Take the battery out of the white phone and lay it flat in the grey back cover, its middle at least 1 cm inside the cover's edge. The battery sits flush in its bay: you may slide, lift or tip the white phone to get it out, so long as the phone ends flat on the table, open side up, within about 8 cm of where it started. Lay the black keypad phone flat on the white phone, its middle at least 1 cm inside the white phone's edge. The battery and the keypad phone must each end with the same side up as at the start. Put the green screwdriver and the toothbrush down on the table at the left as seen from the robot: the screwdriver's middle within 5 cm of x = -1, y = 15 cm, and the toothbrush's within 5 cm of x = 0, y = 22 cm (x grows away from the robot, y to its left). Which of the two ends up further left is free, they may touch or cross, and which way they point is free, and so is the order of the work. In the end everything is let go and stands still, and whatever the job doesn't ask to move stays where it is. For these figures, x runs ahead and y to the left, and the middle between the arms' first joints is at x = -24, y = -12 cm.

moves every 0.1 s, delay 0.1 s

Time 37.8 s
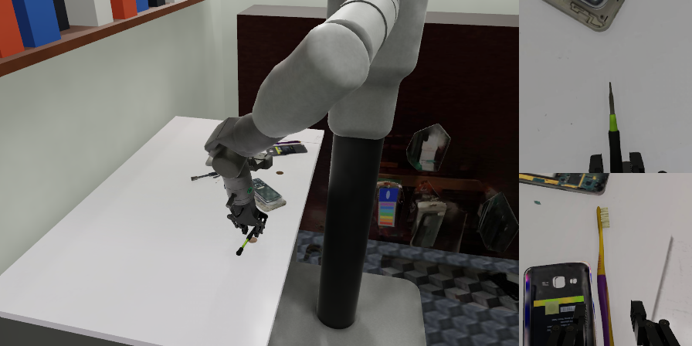C529 R514638569430571491488501599033e582531625 L496648445513594532593499464024e523530378

R455513495
R460514496500500501500
R476515498 L499492497
R489515499 L498483495
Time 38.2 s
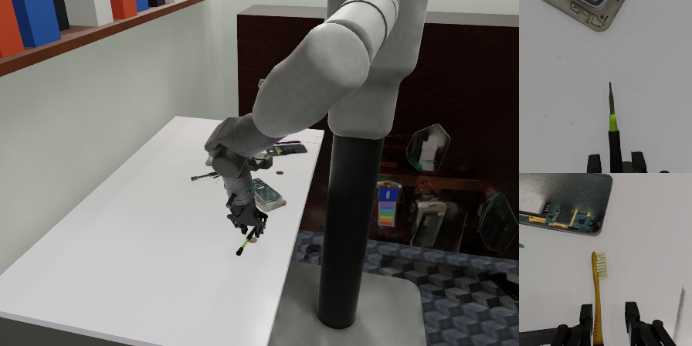C529 R498644568429570492489500599027e571539624 L497648445513594532593499464026e524529377

R500512506e502506499 L491473484502499501500
R505508511e509500501 L486467472503499500500
R515504511 L479469459503498500500
R523502507 L475473453504497500500
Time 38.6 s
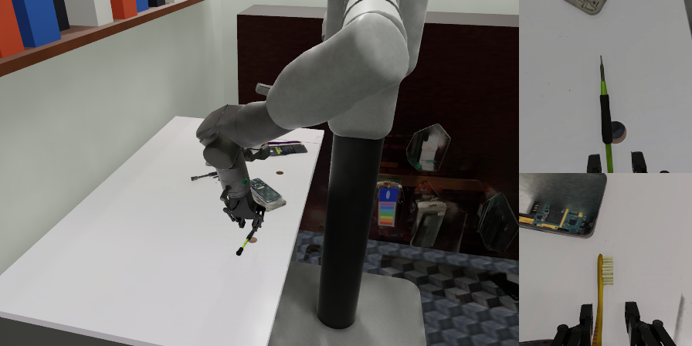C529 R498647571429570491488500599027e571541624 L494637437515593534593498464026e534526374

R534502504 L475474449504496500500
R538502504 L475474448504497500500
R542503504 L475475449504497500500
R543503504 L476476450504497500500
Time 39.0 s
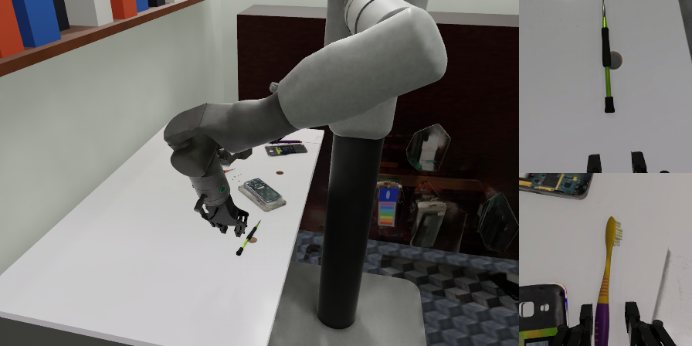C529 R510647573429569491488500599027e577538625 L486626417516590541594499466026e542525372

R537503503 L481482462502497500500
R530502503 L486488474501497500500e494495501
R516501501 L493493489e495494501
R507502500 L499500495
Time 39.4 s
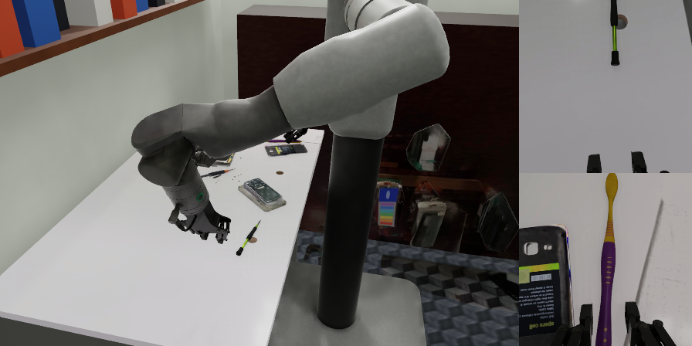C529 R522648574429570492488500599027e581536625 L479619404515588545595500469026e542524372

hold
hold
hold
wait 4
R500500500500500500474
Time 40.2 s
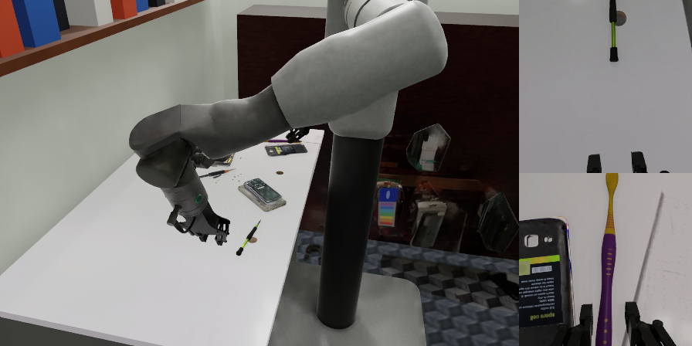C529 R523648574429570492488500599027e581536625 L479620403515588545595499470026e541524372

R500500500500500500474
R500500500500500500486
R500500500500500500489
R500500500500500500489
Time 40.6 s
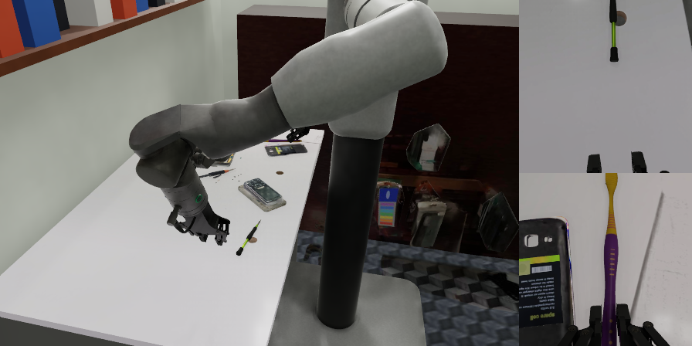C529 R523648574429570492488500599012e582535625 L479620403515588545595499470026e541524372

R500500500500500500489
R497491498500499500490
R493483495500497500490
R479473483500491501490
R469467473500487501490
R462472462499485502490
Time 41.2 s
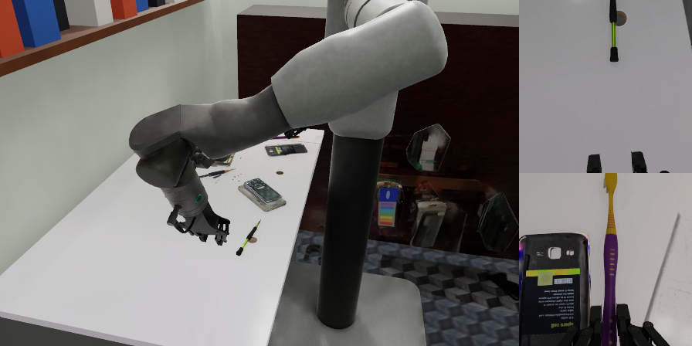C529 R519641569432571485479500598012e583532625 L479620403515588545595499470026e541524372

R462482455499485502490
R464490447500484501490
R466493444500484501490
R466493443499485501490
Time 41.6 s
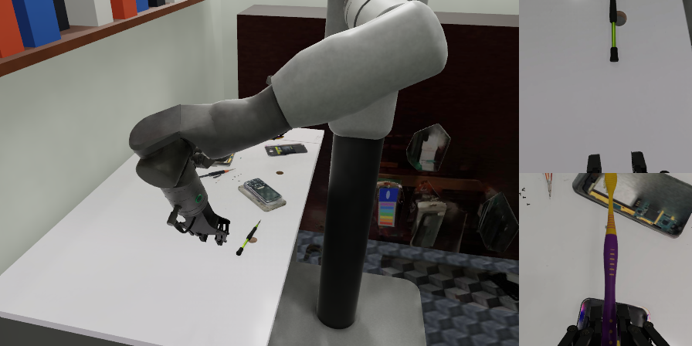C529 R506636550437571470457500590012e575536625 L479620403515588545595499470026e541524372

R466495444499485501490e463529489
R466495444499485502490e463529485
R469497445499486501490
R474497443500485500490
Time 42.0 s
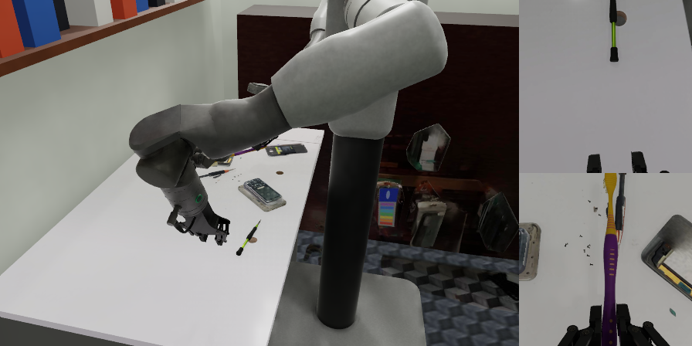C529 R494635527444571457439500579012e559547620 L479620403515588545595499470026e541524372

R475495442500486501490
R485496440499487501490
R493498438499487501490e468523468
R498499437500487500490e471524464
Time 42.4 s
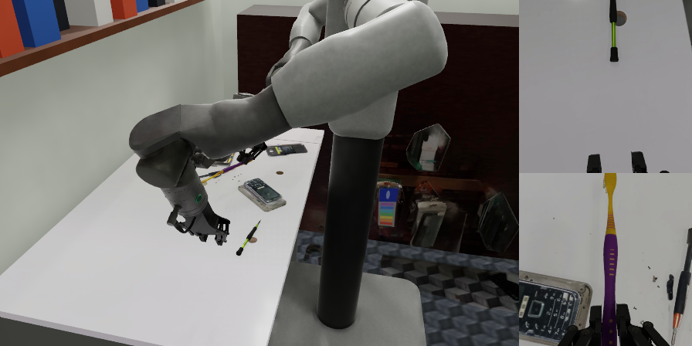C529 R486634503454570446424500565012e541555609 L479620403515588545595499470026e541524372

R499499437500488500490
R499499436499487500490
R499499437499487500490
R498500439500488501490
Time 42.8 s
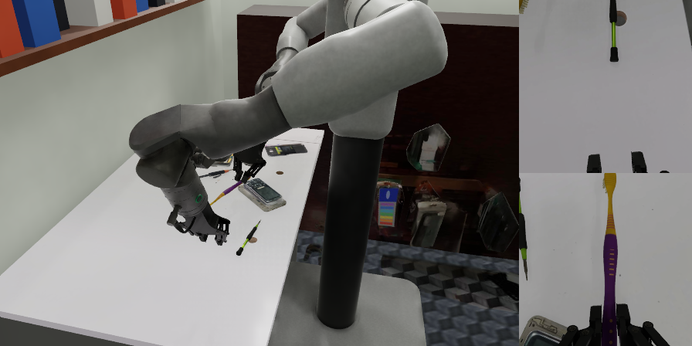C529 R487635477465570438413501550012e529563592 L479620403515588545595499470026e541524372

R499502439500488501490e480512450
R499513443501492500490e489517449
R500522447500496499490
R502526463
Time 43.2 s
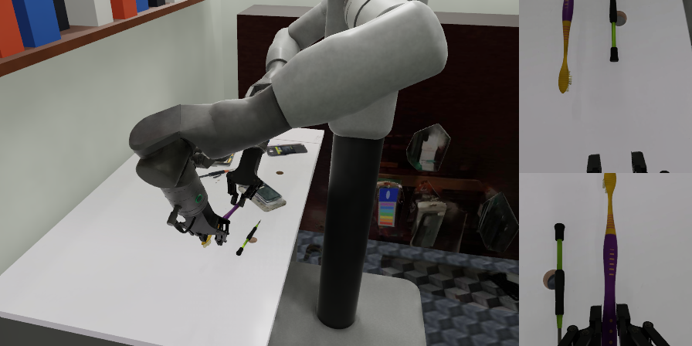C529 R486638453473570434407500537012e522567573 L479620403515588545595499470026e541524372

R501525477
R501519491
R502510497e507509495
R500505500e506507499
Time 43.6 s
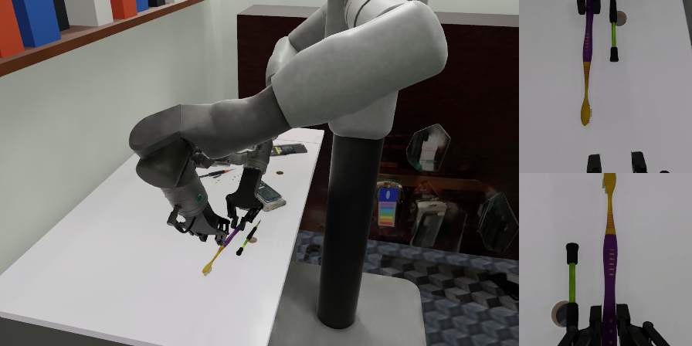C529 R487646444474570434407500536012e522571562 L479620403515588545595499470026e541524372

hold
hold
hold
hold
R500500501500500500515
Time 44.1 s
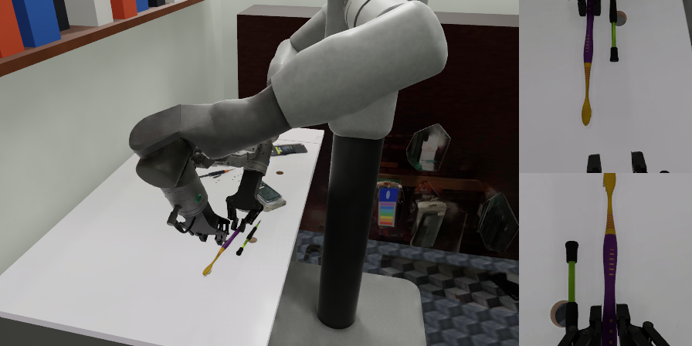C529 R487647444475570434407500536012e523573562 L479620403515588545595499470026e541524372

R500500501500500500515
R500500501500500500512
hold
hold
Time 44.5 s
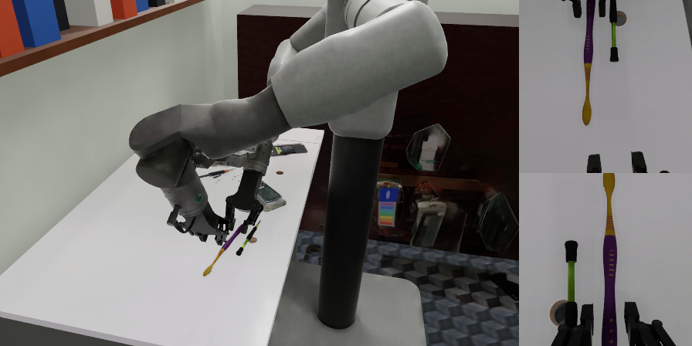C529 R487647444475570434407500536026e523572562 L479620403515588545595499470026e541524372

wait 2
R501489505
R501478510
R500464525
R500456539
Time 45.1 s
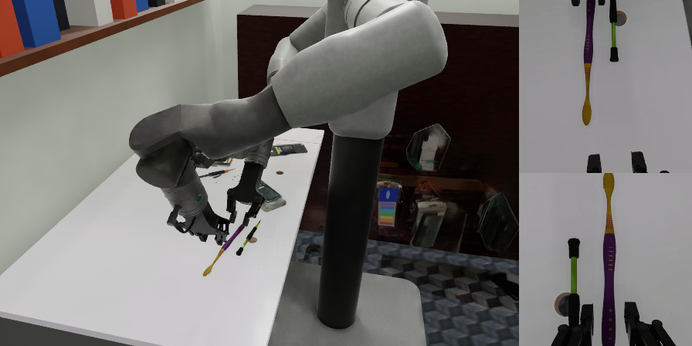C529 R488641448475571434407500536026e523571567 L479620403515588545595499470026e541524372

R498464536e506489540
R498474527e508494529
R501488513
R500496504
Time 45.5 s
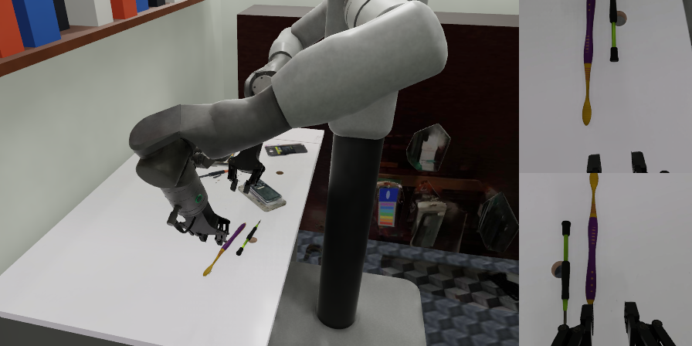C529 R488629460475570434407500536026e525567581 L479620403515588545595499470026e541524372

hold
hold
hold
hold
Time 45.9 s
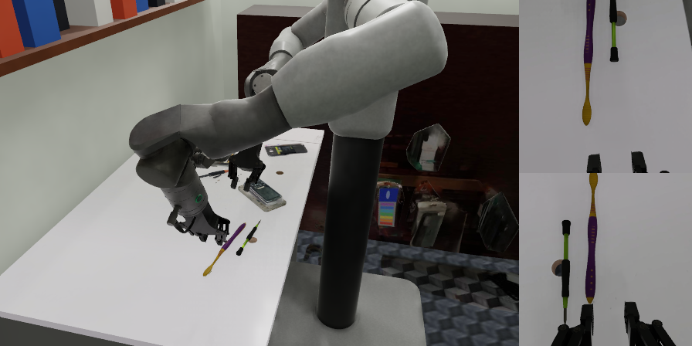C529 R488628461475570434407500536026e525567582 L479620403515588545595499470026e541524372

hold
hold
hold
hold
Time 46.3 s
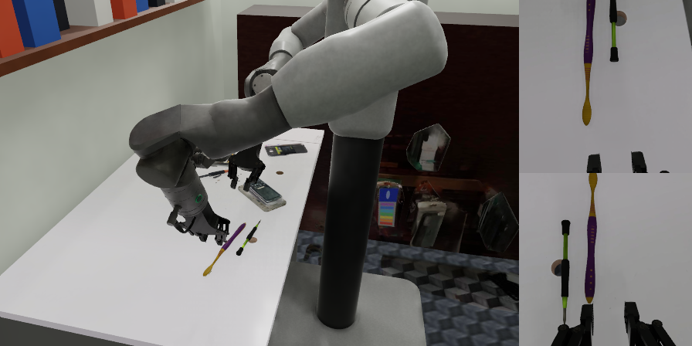C529 R488628461475570434407500536026e525567582 L479620403515588545595499470026e541524372

hold
hold
hold
hold
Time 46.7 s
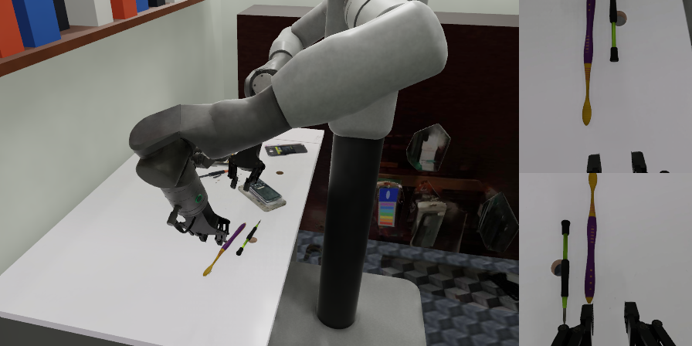C529 R488628461475570434407500536026e525567582 L479620403515588545595499470026e541524372

done
